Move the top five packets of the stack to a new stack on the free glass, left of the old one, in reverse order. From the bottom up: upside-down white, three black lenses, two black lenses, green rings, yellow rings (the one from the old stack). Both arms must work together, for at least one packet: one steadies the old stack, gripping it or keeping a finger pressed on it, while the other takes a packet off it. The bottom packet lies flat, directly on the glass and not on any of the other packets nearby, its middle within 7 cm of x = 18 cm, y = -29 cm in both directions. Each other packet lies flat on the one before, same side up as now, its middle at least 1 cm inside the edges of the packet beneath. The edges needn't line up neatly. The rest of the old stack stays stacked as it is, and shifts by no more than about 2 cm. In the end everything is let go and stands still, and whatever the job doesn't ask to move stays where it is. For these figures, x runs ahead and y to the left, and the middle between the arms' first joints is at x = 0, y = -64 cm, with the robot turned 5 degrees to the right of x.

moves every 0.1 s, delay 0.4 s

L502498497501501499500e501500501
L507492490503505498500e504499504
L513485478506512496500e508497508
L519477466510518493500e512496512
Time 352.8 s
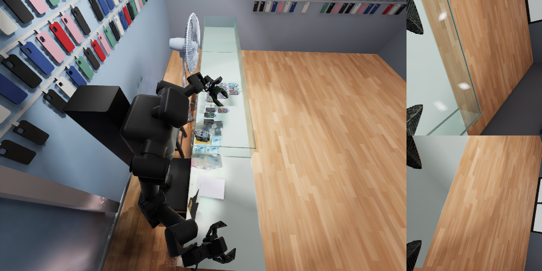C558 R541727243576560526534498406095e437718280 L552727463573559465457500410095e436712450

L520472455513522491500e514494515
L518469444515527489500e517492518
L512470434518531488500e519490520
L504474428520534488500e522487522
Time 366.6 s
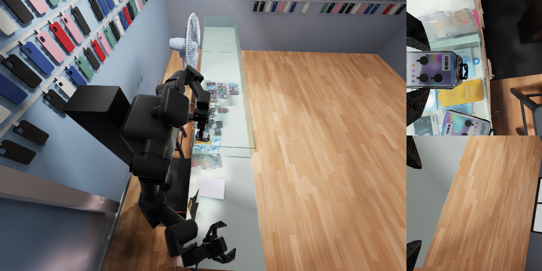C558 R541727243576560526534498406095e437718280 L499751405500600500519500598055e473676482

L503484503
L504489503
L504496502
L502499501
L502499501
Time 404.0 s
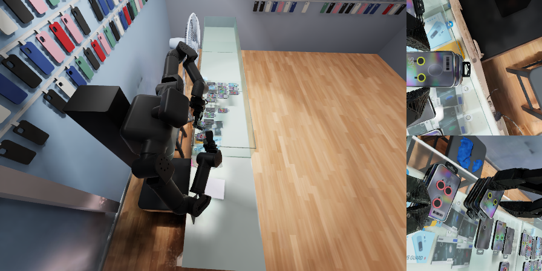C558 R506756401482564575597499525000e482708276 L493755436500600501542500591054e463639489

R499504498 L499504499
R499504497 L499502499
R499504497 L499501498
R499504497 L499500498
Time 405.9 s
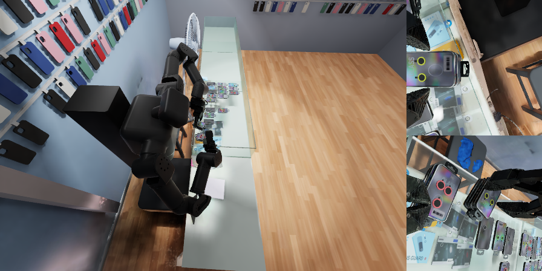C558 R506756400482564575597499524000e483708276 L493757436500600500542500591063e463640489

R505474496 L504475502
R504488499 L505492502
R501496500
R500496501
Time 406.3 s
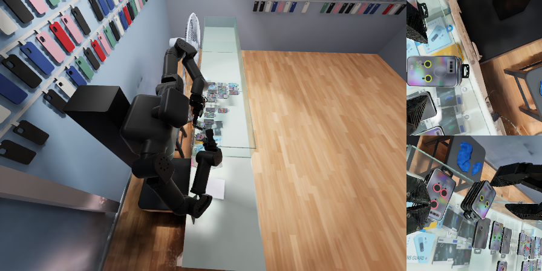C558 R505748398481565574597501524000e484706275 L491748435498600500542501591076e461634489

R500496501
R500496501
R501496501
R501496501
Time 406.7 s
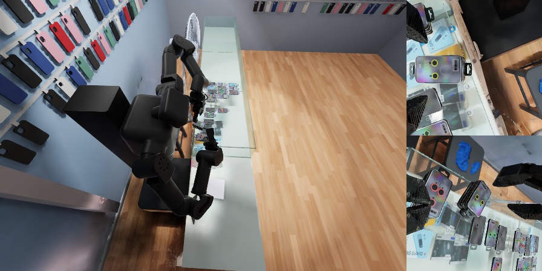C558 R506745397482565574597500524000e485705274 L492744436500600500542500591076e459629488

R500496501
R501496501
R501496501
R501496501
R501496501
R501496501
R500497501
R500498501
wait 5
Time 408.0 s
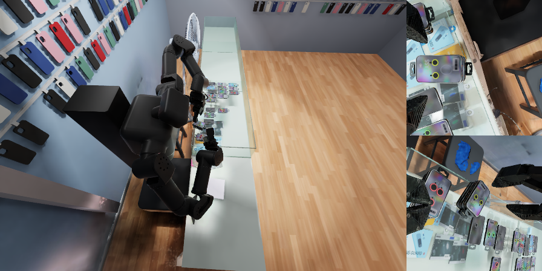C558 R506744397482564574597500524000e485705274 L493744436500600500542500591076e459629488

hold
hold
hold
hold
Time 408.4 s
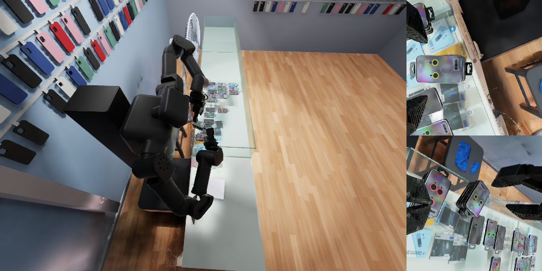C558 R506744397482564574597500524000e485705274 L493744436500600500542500591076e459629488

done
